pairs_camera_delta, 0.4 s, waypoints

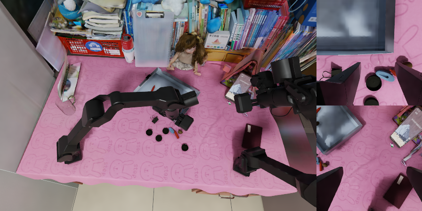R 332 -21 652, -15 2 99, 97 -21 15, 86. L 71 62 845, 12 34 93, 80 52 -30, 45. Camera 830, 2 -50 -87

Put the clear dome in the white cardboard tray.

R: position x=+0 y=+0 z=+0 rotation rx=+0.0 ry=-0.1 rz=+0.0 | L: position x=-2 y=+29 z=+44 rotation rx=-0.1 ry=-0.3 rz=+0.1 grip=+1
